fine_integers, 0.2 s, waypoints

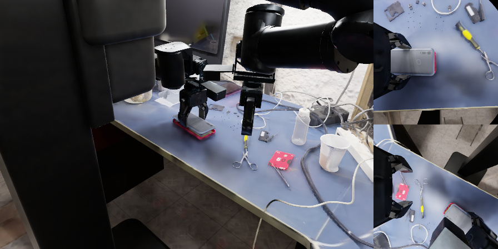R 201 -259 121, 0 0 -100, 87 50 0, 80. L 237 -22 27, 0 -1 -100, -99 12 0, 74. Camera -393 -602 516, 62 60 -51, 70 -72 0
20103,-25939,12061,15751,27135,-2,8017,23674,-2242,2657,20818,-23467,64,7424

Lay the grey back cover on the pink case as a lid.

20100,-25953,12048,15753,27125,-16,7940,23617,-2255,2515,20839,-23418,109,6866
